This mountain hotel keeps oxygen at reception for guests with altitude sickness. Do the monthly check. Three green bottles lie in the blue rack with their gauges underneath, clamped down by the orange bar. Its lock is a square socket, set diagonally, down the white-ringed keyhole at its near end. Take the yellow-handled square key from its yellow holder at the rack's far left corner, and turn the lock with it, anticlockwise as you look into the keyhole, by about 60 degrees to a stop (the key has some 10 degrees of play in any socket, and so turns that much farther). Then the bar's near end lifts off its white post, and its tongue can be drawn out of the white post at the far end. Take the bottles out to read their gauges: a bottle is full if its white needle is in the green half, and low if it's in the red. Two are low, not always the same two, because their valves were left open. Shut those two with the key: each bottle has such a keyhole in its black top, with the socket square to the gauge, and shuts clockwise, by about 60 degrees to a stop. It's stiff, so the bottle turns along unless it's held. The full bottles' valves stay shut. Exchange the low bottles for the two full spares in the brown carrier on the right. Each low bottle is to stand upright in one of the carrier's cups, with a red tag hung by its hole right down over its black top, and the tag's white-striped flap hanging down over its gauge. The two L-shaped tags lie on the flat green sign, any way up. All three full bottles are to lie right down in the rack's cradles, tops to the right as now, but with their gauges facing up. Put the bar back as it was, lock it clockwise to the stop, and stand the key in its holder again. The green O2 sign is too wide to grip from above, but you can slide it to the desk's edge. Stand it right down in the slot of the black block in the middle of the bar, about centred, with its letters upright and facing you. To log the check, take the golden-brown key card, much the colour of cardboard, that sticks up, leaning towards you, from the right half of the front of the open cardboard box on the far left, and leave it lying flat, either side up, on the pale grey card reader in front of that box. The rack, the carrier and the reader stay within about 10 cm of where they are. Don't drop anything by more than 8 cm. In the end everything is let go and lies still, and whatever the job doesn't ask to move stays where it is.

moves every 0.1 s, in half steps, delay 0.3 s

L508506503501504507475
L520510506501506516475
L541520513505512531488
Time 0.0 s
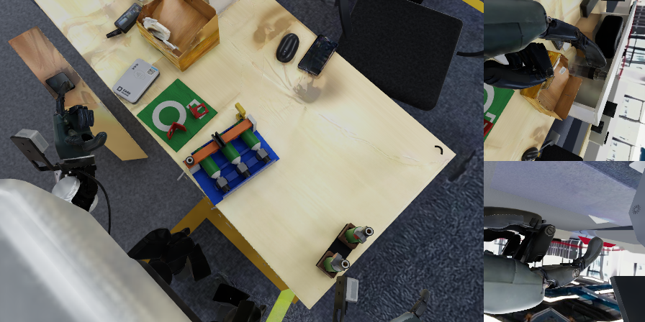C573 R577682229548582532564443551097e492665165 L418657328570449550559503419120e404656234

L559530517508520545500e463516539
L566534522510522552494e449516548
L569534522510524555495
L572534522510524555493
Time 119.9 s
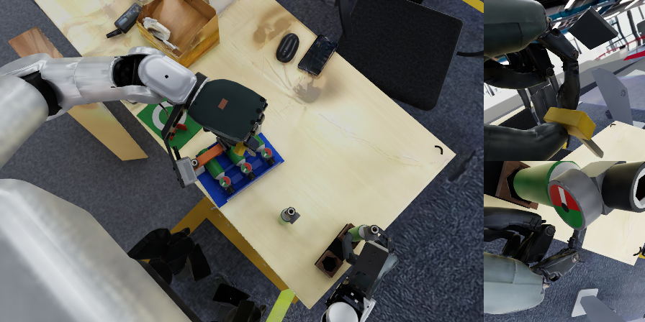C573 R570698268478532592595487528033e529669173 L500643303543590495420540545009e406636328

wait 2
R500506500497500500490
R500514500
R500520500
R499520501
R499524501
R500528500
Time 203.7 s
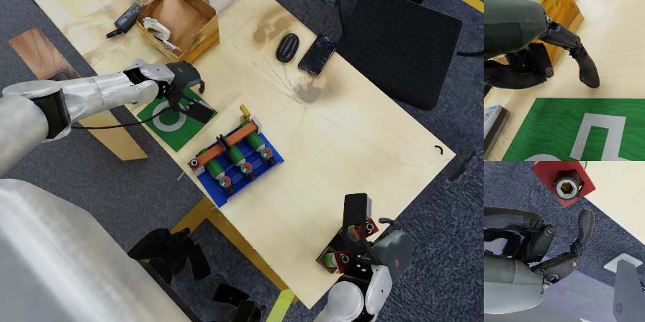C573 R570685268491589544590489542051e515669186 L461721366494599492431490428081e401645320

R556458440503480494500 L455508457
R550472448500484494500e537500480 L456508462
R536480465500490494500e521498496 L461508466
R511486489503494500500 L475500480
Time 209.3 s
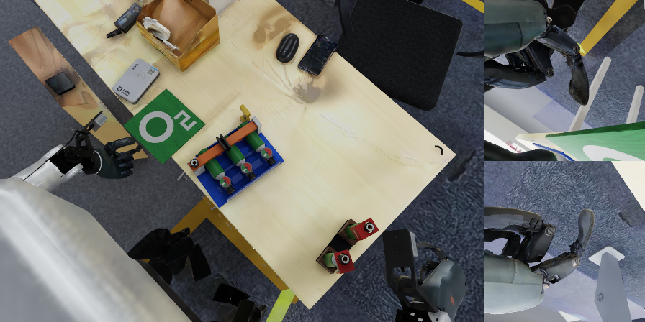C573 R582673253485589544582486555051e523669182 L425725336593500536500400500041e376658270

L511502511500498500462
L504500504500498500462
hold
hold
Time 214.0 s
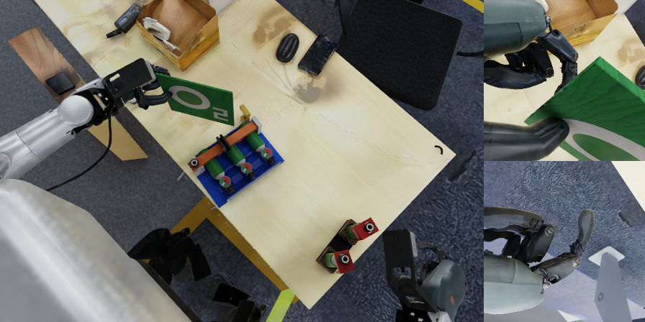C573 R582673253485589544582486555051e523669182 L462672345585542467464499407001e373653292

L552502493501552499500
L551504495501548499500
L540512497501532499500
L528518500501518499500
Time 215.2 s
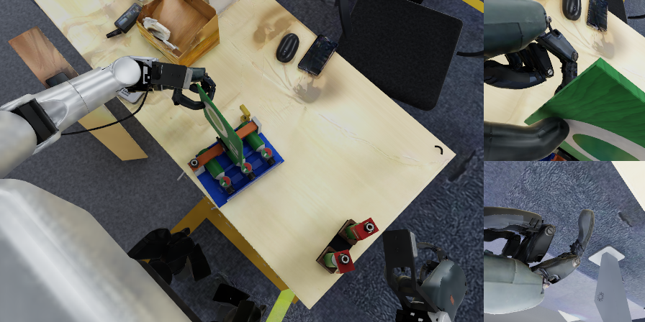C573 R582673253485589544582486555051e523669182 L479679341553542427419500441001e394649314

L499514499
L500516497
L501518499
L501518501
L501518501
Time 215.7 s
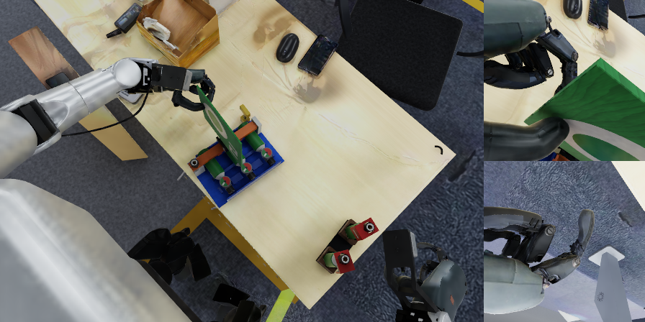C573 R582673253485589544582486555051e523669182 L478681341553542427419500441001e395649314

L503518500
L501510499
hold
hold
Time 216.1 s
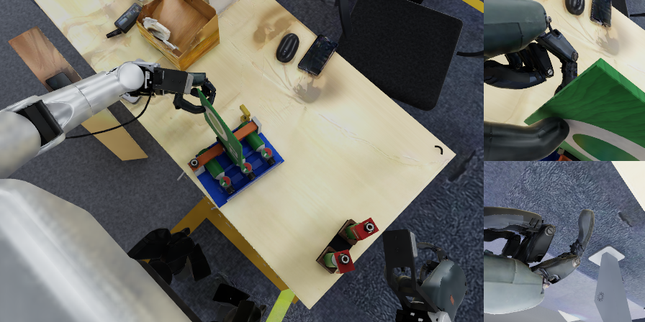C573 R582673253485589544582486555051e523669182 L478685341553542427419500441001e396650314

hold
L500500500500500500534
L500500500500500500534
L500500500500500500520
L500500500500500500506
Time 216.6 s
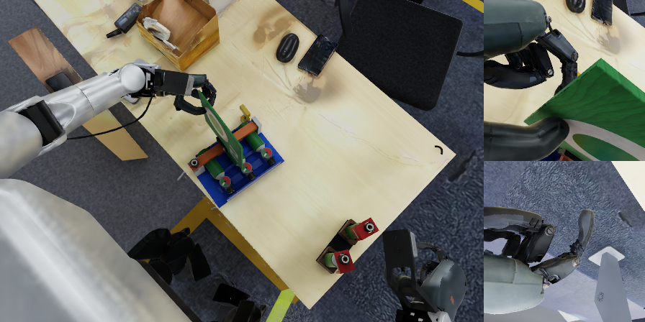C573 R582673253485589544582486555051e523669182 L478686341553542427419500441010e397650314

hold
hold
hold
L491494514
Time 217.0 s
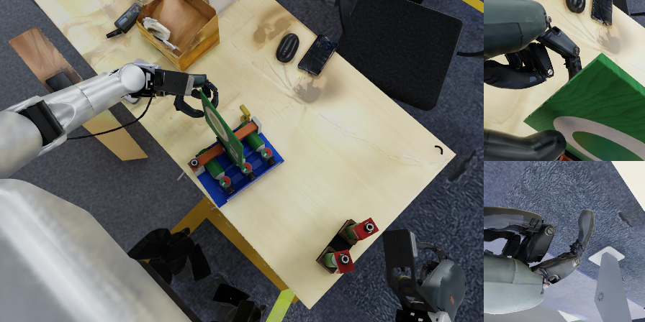C573 R582673253485589544582486555051e523669182 L478686341553542427419500441027e397650314

L483488525
L467480546501498501500
L457476562504496504500
L456488563524490513500
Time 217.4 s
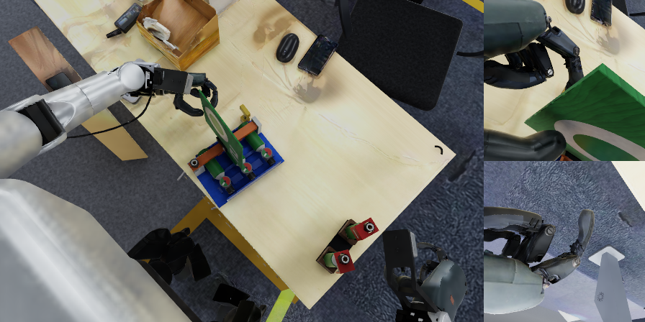C573 R582673253485589544582486555052e523669182 L477684343553542426419500441027e396648315

L460504556539486520500
L460518545546484524500
L459522544552482527500
L460522542552480527500
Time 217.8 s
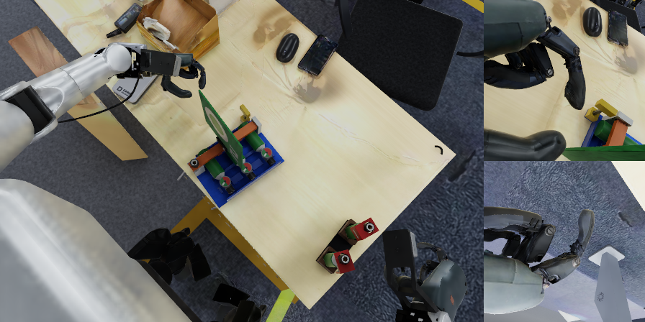C573 R582673253485589544582486555052e523669182 L469682355553557437423503437027e391644318

L460522542552480527500
L459522541551482529500
L460522542551482529500
L460522542552482527500
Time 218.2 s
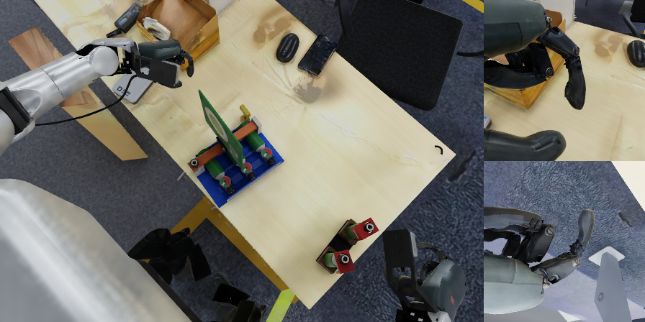C573 R582673253485589544582486555052e523669182 L461686365546585474431515430027e383643316

L462524538552482527500
L463524539551482529500
L464524538549482527500
L464526541551482526500
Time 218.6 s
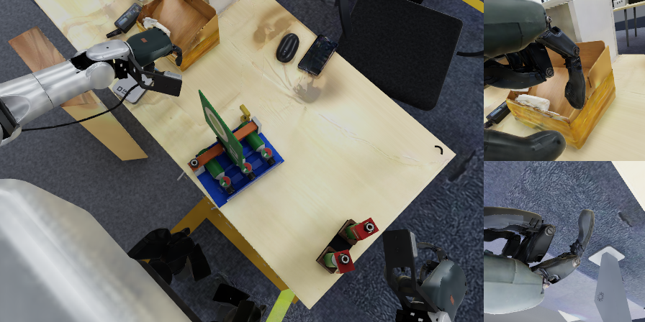C573 R582673253485589544582486555052e523669182 L453690375527595516436530429027e379643314

L463528539549480527500
L466526539548480526500
L469522539546482524500
L479518527531488517500
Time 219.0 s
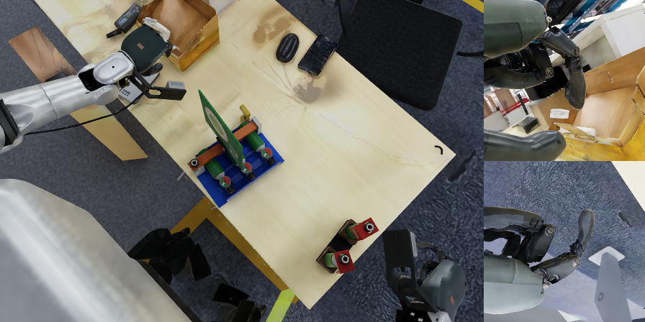C573 R582673253485589544582486555052e523669182 L445695384503584554438544435027e381645312

L486512517518492510500e526518492
L491506508510496504500e516512493
L496504501
hold
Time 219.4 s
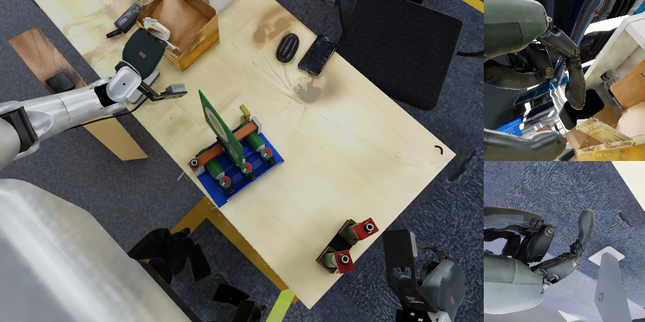C573 R582673253485589544582486555052e523669182 L441698390488567573436551442027e386649311

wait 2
L503500514501496501500
L507500527
L511502540501496501500
L508508548500496503500
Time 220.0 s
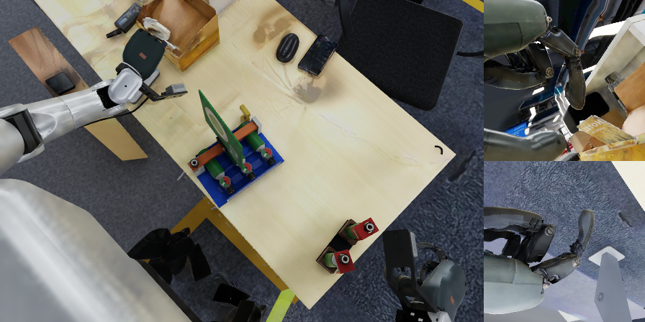C573 R582673253485589544582486555052e523669182 L440699391486566574437552442027e389650311

L504512541
L500514531
L500510514501500501470
L501502504501500501470
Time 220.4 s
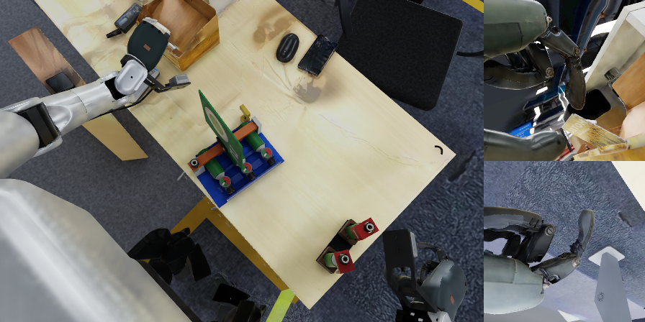C573 R582673253485589544582486555052e523669182 L441701400484566574438551440027e398650314

L501500501500500500495
hold
hold
hold
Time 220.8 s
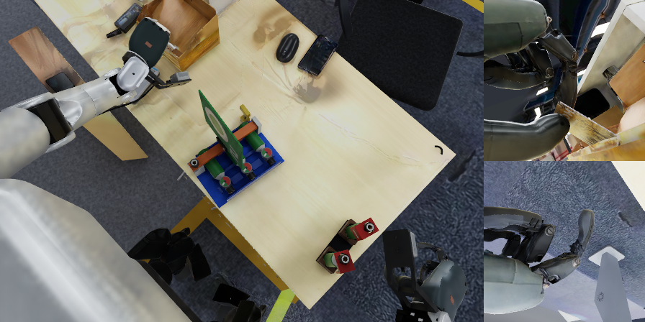C573 R582673253485589544582486555052e523669182 L441701401483565574438551441000e401649316

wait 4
L493484493
L487468487
L473452481
L470442476
L459454467501498501500
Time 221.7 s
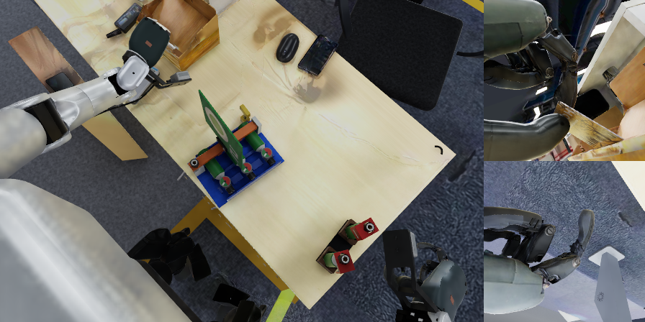C573 R582673253485589544582486555052e523669182 L441698400484566574438551440000e396648315

L448470459500496503500
L425508441497490506500
L410536431496486507500
L437562450494490506500
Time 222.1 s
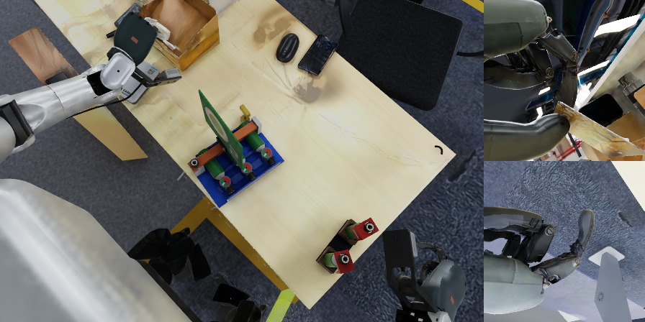C573 R582673253485589544582486555052e523669182 L434689393482566573439551439000e381646311

L469568477497496503500e517536463
L492560491e534540472
L496552496
L500524503
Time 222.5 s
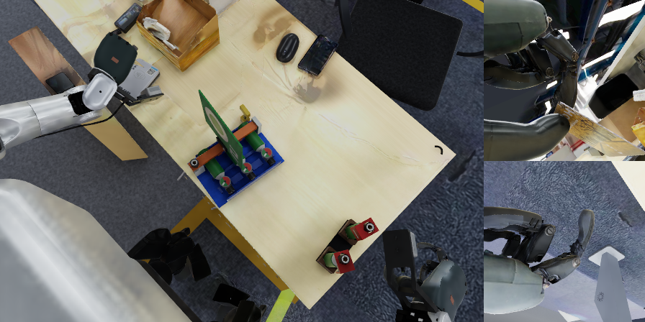C573 R582673253485589544582486555052e523669182 L422699384476566571441548435000e374646305

L501506501
hold
hold
hold
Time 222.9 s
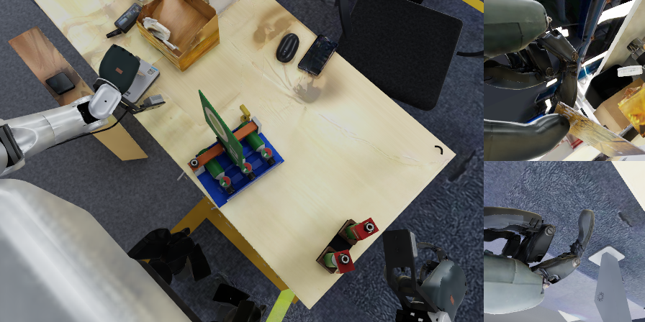C573 R582673253485589544582486555052e523669182 L421705384475567570442548434000e378651303

L501506504497504500500
L504512507494506500500
L501514504
L501512501
L501508499500500500526
L500502500500500500526
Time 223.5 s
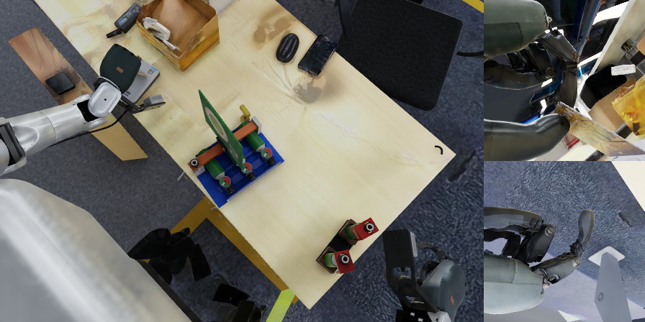C573 R582673253485589544582486555052e523669182 L422708384477569569440546434000e380651304

L500502500500500500517
L500502500500500500505
hold
hold
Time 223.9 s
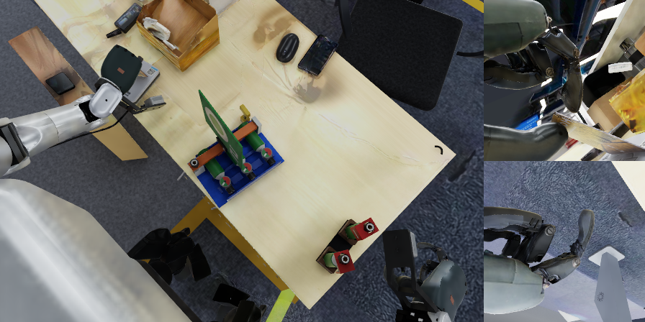C573 R582673253485589544582486555052e523669182 L422708385477569569441546434018e380651304

hold
L492500491
L485500484
L478498480
L476498479
L470484473
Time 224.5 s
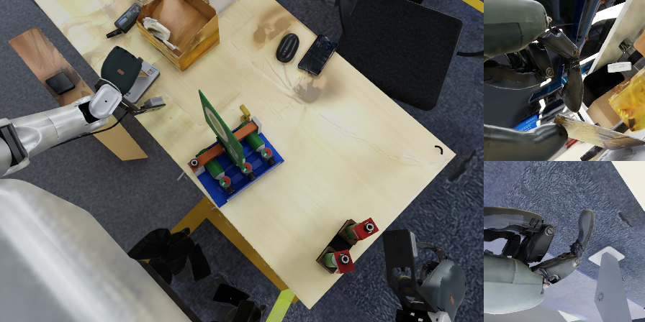C573 R582673253485589544582486555052e523669182 L421709383477569569440546434019e379651303

L466470469
L456448459
L451432450e418456457
L459442459e438468451
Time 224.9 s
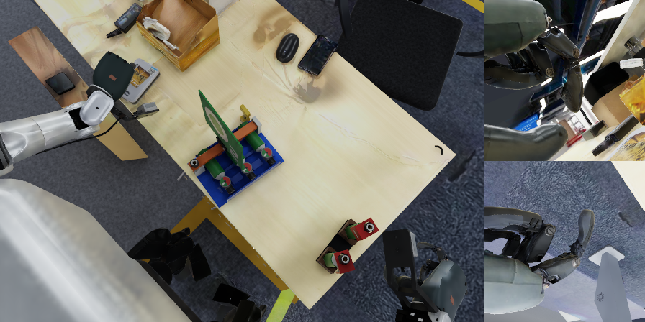C573 R582673253485589544582486555052e523669182 L416705377477569569440546434019e370648299

L469460469
L485482484
L493494496e496500490
Le500504492
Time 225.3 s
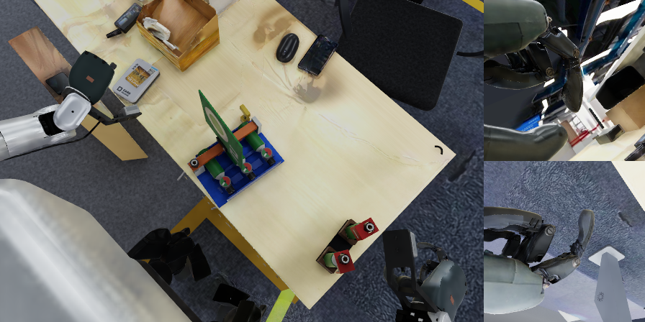C573 R582673253485589544582486555052e523669182 L409694369477569569440546434019e359642293

hold
hold
hold
hold
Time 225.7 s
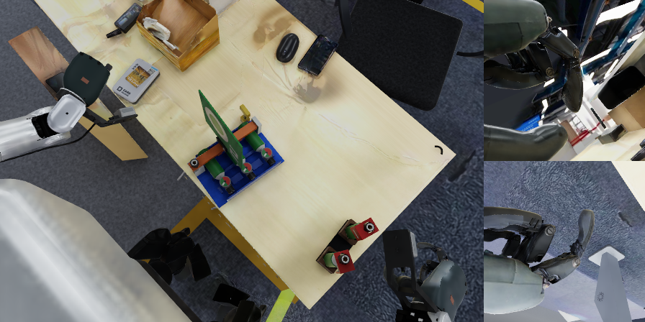C573 R582673253485589544582486555052e523669182 L408693368477569569440546434019e357640291

hold
hold
hold
hold
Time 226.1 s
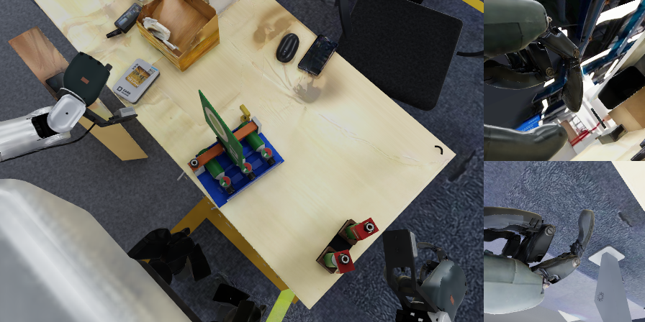C573 R582673253485589544582486555052e523669182 L408693368477569569440546434019e357640291

hold
hold
hold
hold
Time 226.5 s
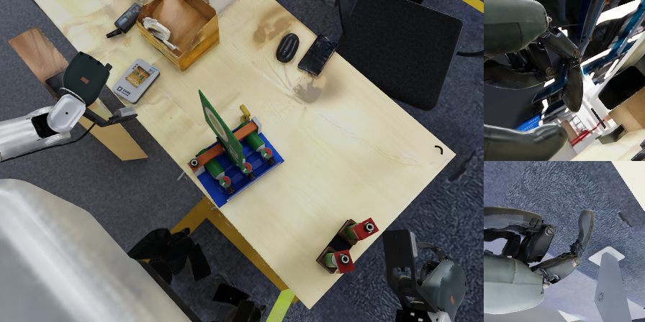C573 R582673253485589544582486555052e523669182 L408693369477569569440546434019e357640291

hold
hold
hold
hold
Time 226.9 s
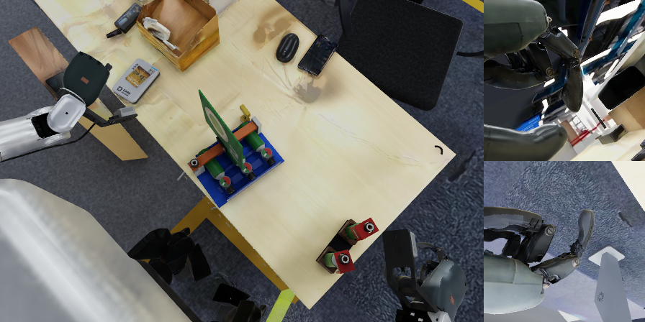C573 R582673253485589544582486555052e523669182 L408693369477569569440546434019e357640291

done
